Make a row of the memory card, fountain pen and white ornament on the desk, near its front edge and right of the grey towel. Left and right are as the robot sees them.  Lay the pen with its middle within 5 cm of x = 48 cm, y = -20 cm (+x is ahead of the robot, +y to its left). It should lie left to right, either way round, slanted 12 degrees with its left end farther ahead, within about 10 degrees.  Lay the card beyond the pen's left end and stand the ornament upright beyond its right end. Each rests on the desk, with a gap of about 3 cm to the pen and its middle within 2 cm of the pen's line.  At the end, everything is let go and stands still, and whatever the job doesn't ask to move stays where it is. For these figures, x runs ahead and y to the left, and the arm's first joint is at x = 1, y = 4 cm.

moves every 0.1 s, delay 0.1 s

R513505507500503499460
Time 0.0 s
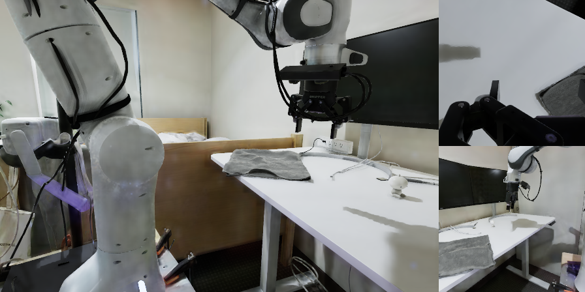C511 R566519391504599515431492572087e451436341

R525510514500505498460
R528511516500506498462
R535513521500508498472
R540513524501509498482
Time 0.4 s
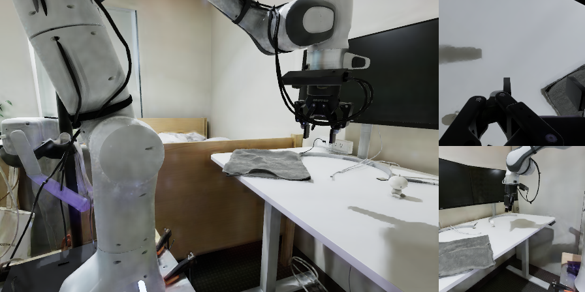C511 R570522393507599515433494574059e454435344

R545513526501510498492
R535509521500508499500
R536510521500508499500
R539510523501509498500
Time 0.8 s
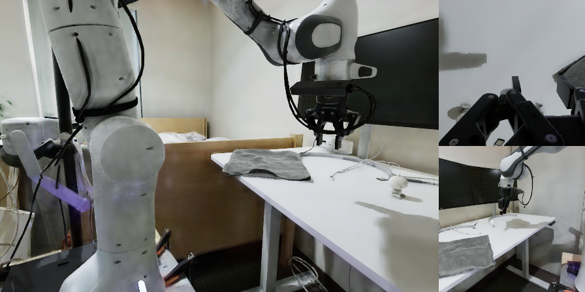C511 R580526399510598514438495579046e463435350

R543511525501510497500
R534509520501508498500
R536510522501508498500
R539511523501509498500
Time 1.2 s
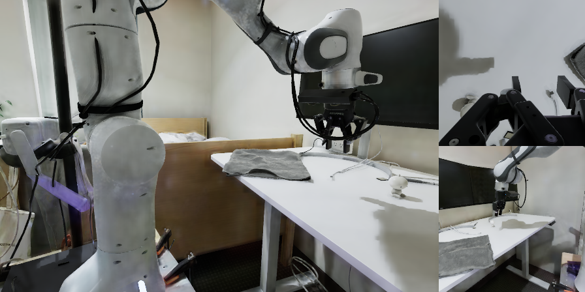C511 R590530404514598514444497583046e471437356

R544511526501510498500
R535509521501508498500
R537511522501508498500
R539511523501508498500
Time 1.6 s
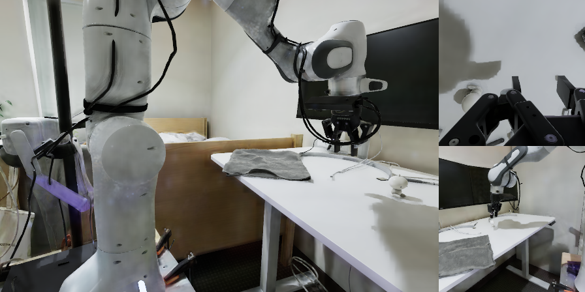C511 R599534409518598513450498587046e479439361

R544512525501510498500
R535509521501508498500
R538511522501508498500
R540512524501508498500
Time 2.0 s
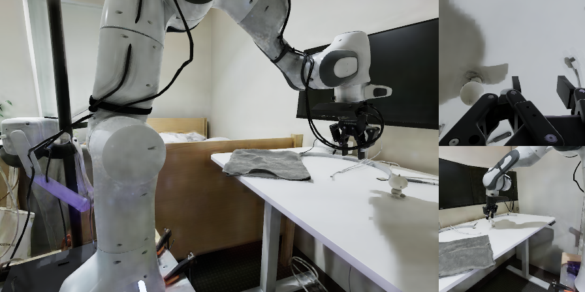C511 R608537414521597511456499590046e486443367

R545512526502510497500
R536509522501508498500
R538511522501508498500
R540512523501508497500
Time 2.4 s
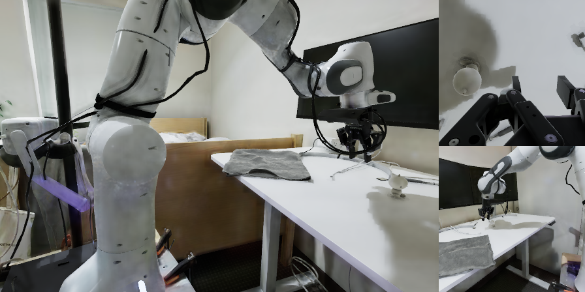C511 R618541419524597510463500593046e494448373

R546513525502510497500
R537510521501508497500
R539512522501508497500
R541512522501509497500
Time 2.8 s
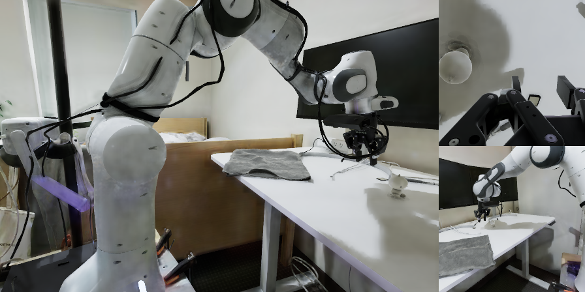C511 R627545425527596509469500595046e501454378

R543512522501509497500
R538510519501508497500
R534511516500507498500
R529509514500506499500
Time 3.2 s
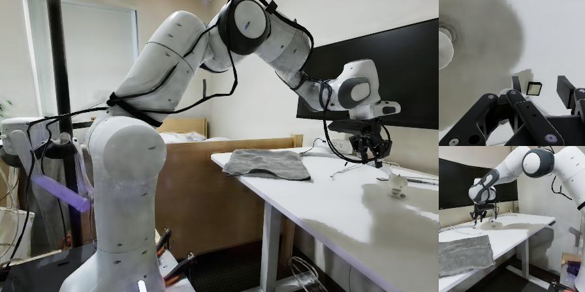C511 R636549430531595508476500597046e507462382

R526508512500506499500
R522506511500505500500
R518505509500505500500
R515504507500504500500
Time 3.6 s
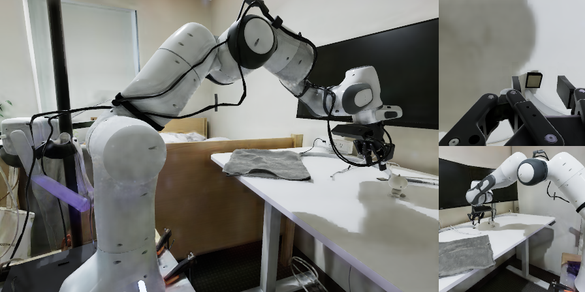C511 R642551433533594507479500598046e511468385

R512503505500504500500
R511503504500504501500
R510503504500504501500
R509504504500504501500
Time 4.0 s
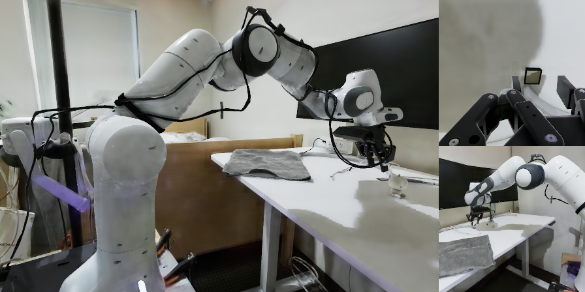C511 R645553435534594506482501598046e514472387

R507503503500503501500
R505502502
R504500501
R503498500
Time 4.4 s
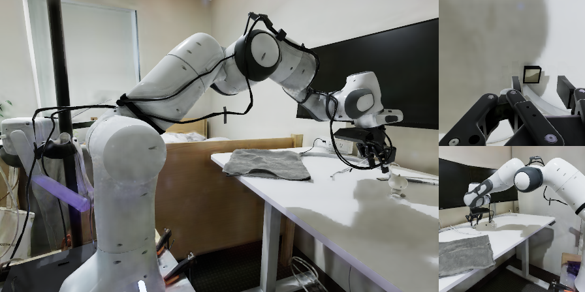C511 R647554436535594505483501599046e515474388

R502498499
R501498499
hold
hold
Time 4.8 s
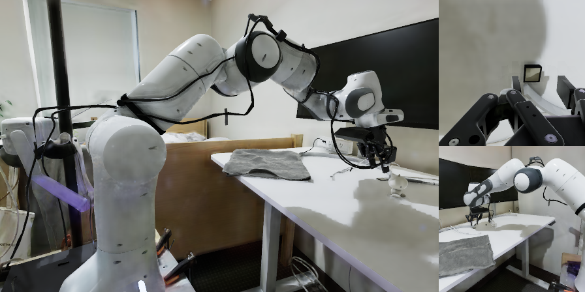C511 R647554436534594505484501599046e515475388

hold
hold
hold
hold
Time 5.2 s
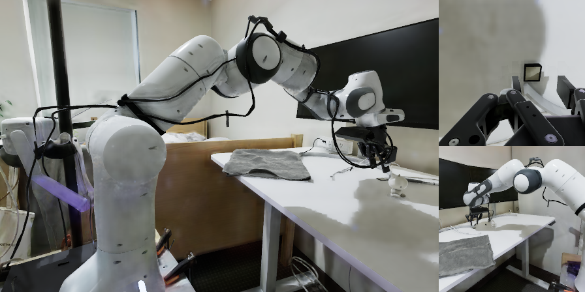C511 R648554436534594505485500599046e516476388

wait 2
R502501500
R504503501
R505504501
R506505501
R508506501501500499500
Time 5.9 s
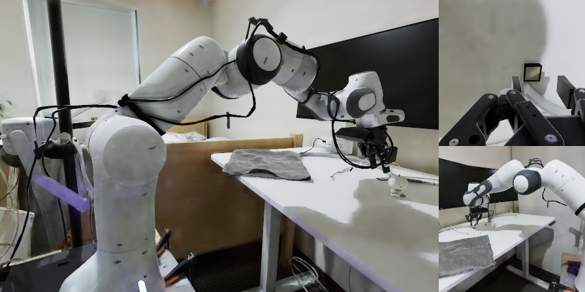C511 R648554436534594505485501599046e516477388

R508505500
R508506500
R510506499
R509505499
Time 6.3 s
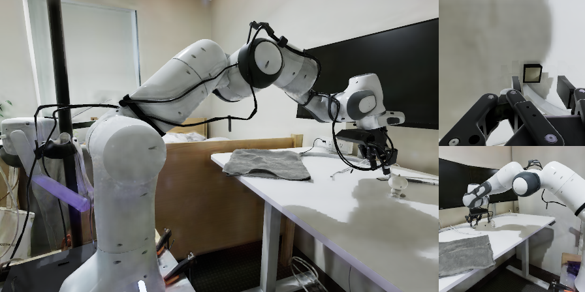C511 R649556437534594505485501599046e517479389

R509506499
R508508499
R507507500
R506508500
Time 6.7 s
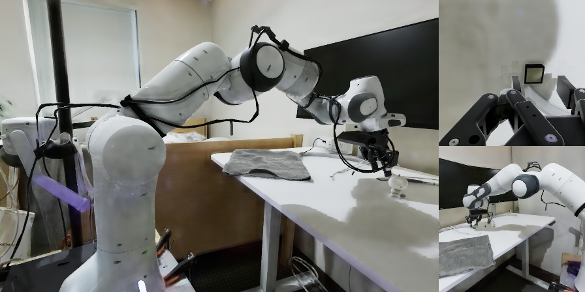C511 R650558436534594504485501599046e518481389

R506508500
R505506500
R505506499
R505507499
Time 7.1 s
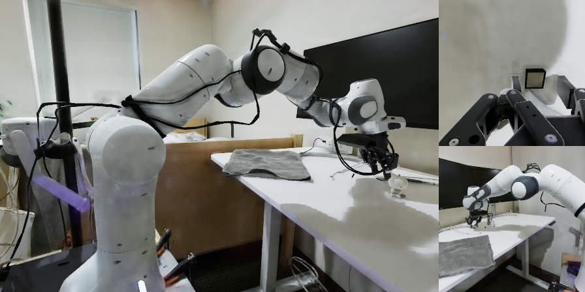C511 R650560437533594504485501599046e519482389

R505507499
R506508500
R506509500
R506509500
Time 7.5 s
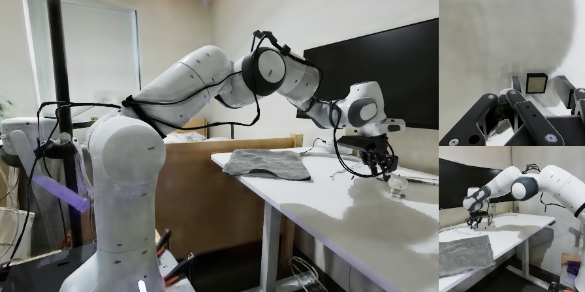C511 R650562436533594504485501599046e519483389

R505510500
R505513500
R500500500500500500500
hold
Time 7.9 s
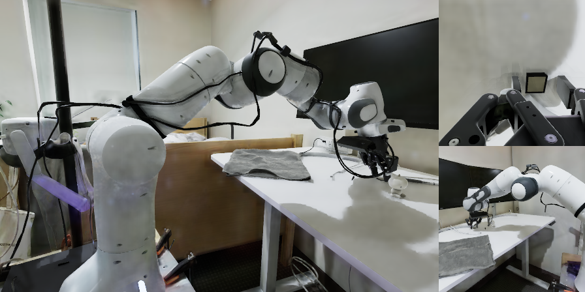C511 R651562437534594504485501599046e519483389

hold
hold
R500500500500500500460
R500500500500500500460
R500501500500500500460
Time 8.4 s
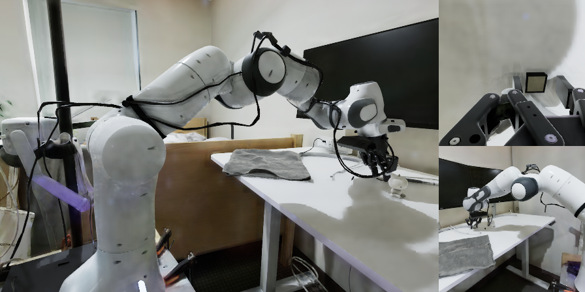C511 R651562437534594504485501599038e519483389

R500501499500500500466
R500502499500500500476
R500502498500500500477
R500502498500500500477
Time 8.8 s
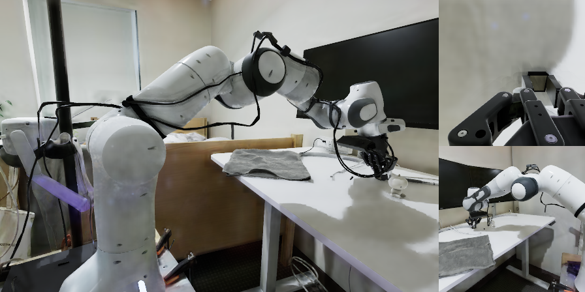C511 R651562437534594504485501599023e519483389

R500502498
R500502498
R500502498
R499502498
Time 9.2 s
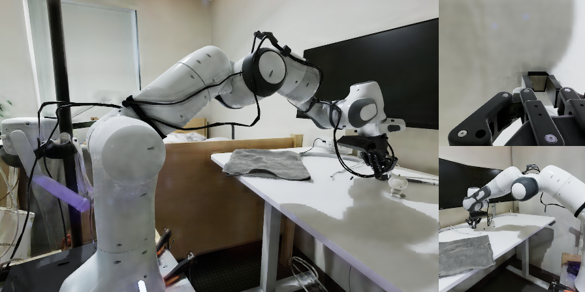C511 R651562437534594504485501599023e519483389

R499502498
R499502499
R498487498
R497473498500499500490
R483460490500497500490
R469450483500496500490
R455457476500495501490
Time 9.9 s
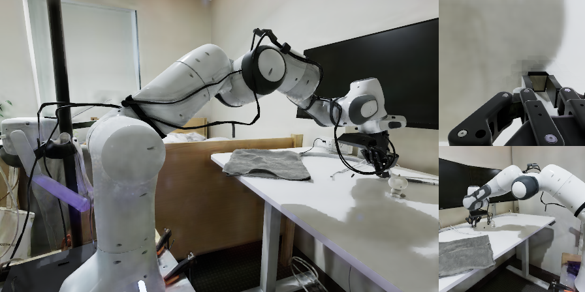C511 R651558436535594504485501599023e518480388

R444469473500494502490
R439482472500493501490
R450491478500494501490
R450496477500494500490
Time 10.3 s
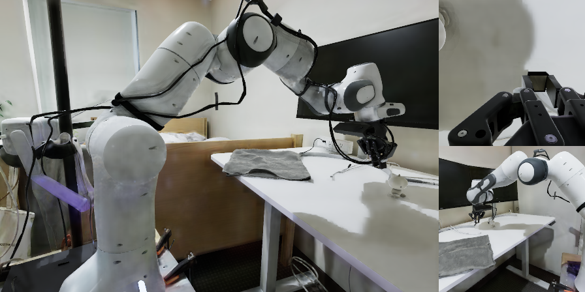C511 R641549430533594505482501598023e510466384

R450496476500494499490
R447495473501494499490
R456493477501495499490
R454491475501495499490
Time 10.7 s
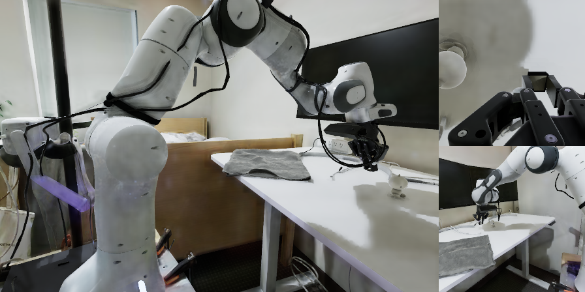C511 R630550425532594506478501598023e502457380

R453491474501495499490
R449492471501495498490
R459493476501496498490
R457492475501495498490
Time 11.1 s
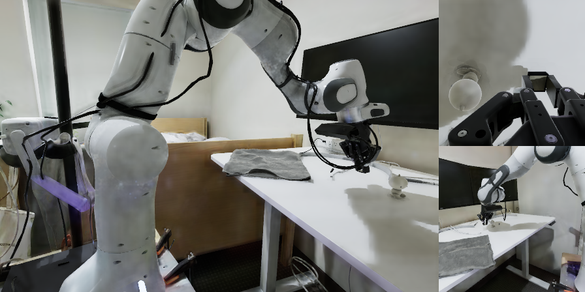C511 R619550419532595507475501597023e495449375

R455492474501495499490
R451493471501495499490
R460493476501496498490
R459492475502496498490
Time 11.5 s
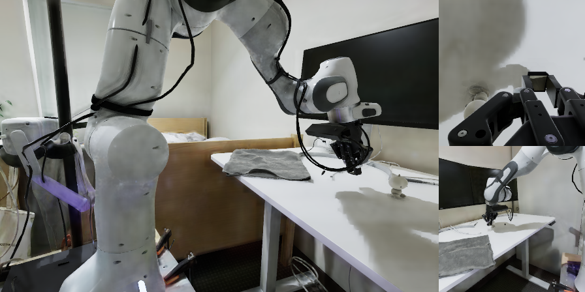C511 R609550413531595507472502596023e487444369

R456493474502495498490
R452494472502495498490
R461494477502496498490
R459493477502496498490
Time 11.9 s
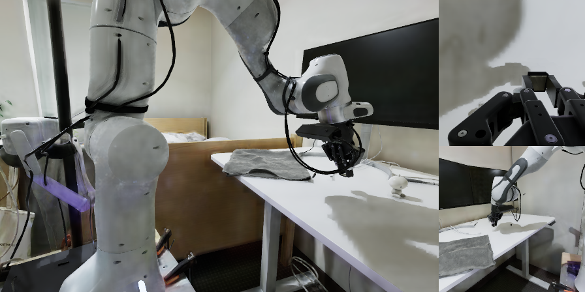C511 R599549407531595508469502595023e480440363

R457494476502495499490
R453495473502495499490
R462495477503496498490
R462501477503496498490
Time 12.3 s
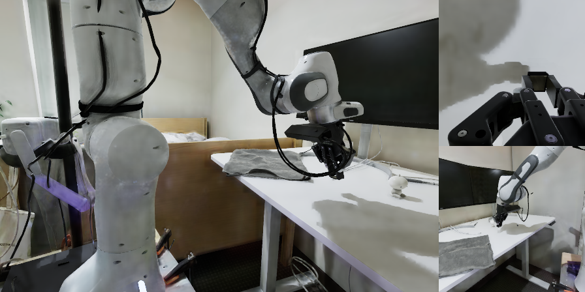C511 R588549402531595508466503594023e472437357

R464507478503496498490
R465512478503496498490
R471510480503497498490
R479511484502497498490
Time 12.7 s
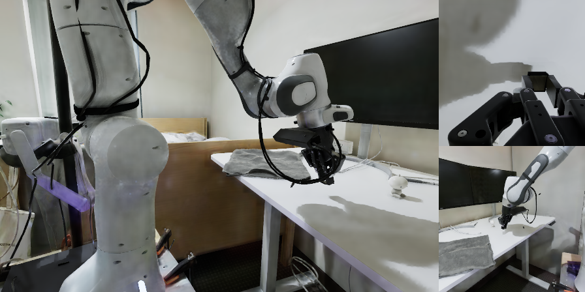C511 R579552397530595510464502593023e466436351

R486511488502498498490
R492512491502498498490
R495511492502499498490
R497510493
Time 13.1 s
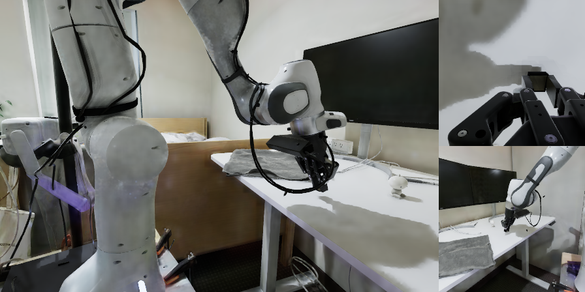C511 R575556395530595510462502593023e464435350

R499510493
R501510493
R502510494
R502509494
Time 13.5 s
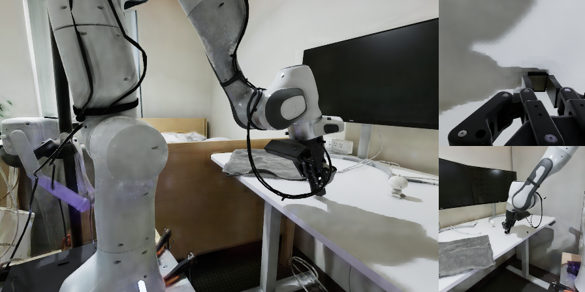C511 R574559395531595511462502593023e465435350

R502507494
R502504495
R502501495
R502500495
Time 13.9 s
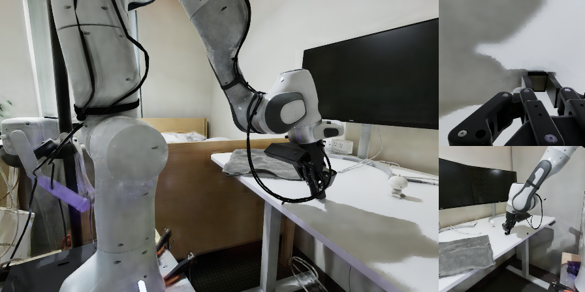C511 R574561395531595510462502593023e467436351

R502499495
R502499495
R501500496
hold
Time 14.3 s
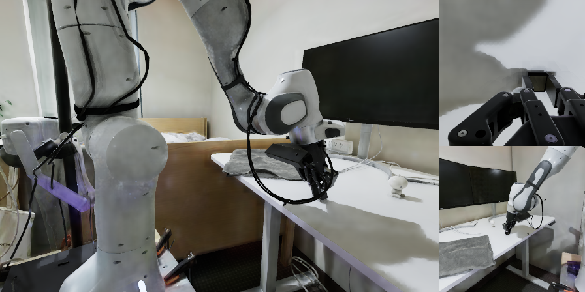C511 R575561393532594511462502593023e467436351

R498500502
R498499503
R498499503
R499498501
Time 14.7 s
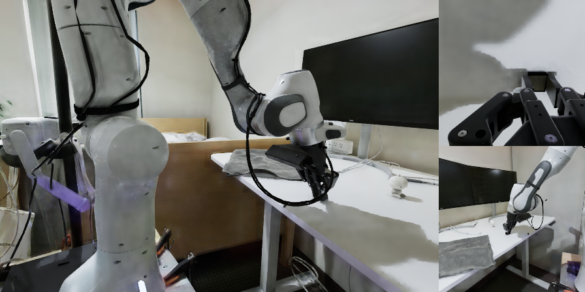C511 R575561393532594512462501592023e467436351

hold
hold
hold
hold
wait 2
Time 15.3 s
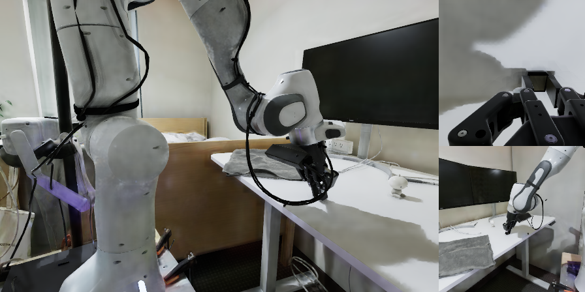C511 R575561393532594512462501592023e467436351

hold
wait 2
R499501500500500501518
R500501500500500501518
R500501500500500501518
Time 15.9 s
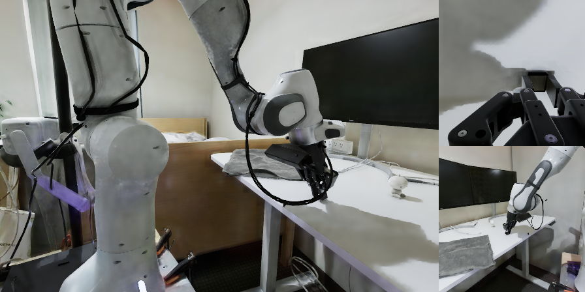C511 R574561393532594512462501593026e466436351

R500501500500500500511
R500483500499500502535
R500465500499501503534
R510445502498502505531
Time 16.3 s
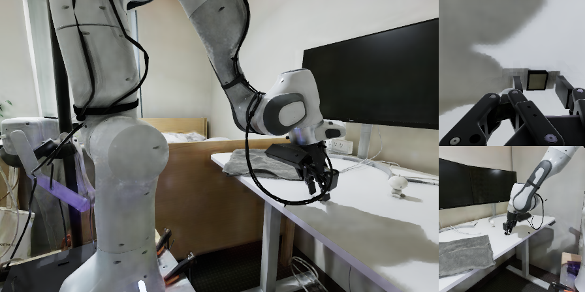C511 R574560393531594512462501593048e465436350

R520431503498503507521
R533442504497503507512
R543459506497504507500
R549478508496503507500
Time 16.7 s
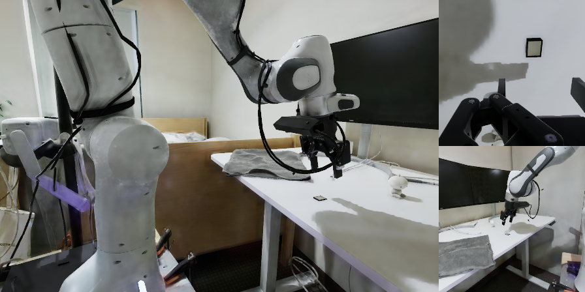C511 R578542393525596511464499593074e461435346

R556495509495503507500
R561505509495503507500
R565509509495503507500
R552510507495502506500
